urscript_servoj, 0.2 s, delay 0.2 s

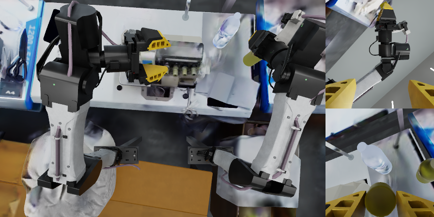R joints -16 90 99 -54 -10 12, 412 -308 617, 71 -1 -70, -29 -91 -28, 30. L joints -13 94 118 -64 64 -94, 309 -6 751, 13 -95 -29, 68 -12 72, 56. Camera 161 -9 1166, 7 1 -100, 0 -100 -1
servoj([-0.2808, 1.5782, 1.7211, -0.9474, -0.1819, 0.2144]) # right
rq_move(174) # right
servoj([-0.2251, 1.6401, 2.0608, -1.1171, 1.1180, -1.6481]) # left
rq_move(103) # left

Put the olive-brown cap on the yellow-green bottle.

servoj([-0.3562, 1.7935, 1.9317, -1.1270, -0.0779, 0.0722]) # right
rq_move(255) # right
rq_move(102) # left
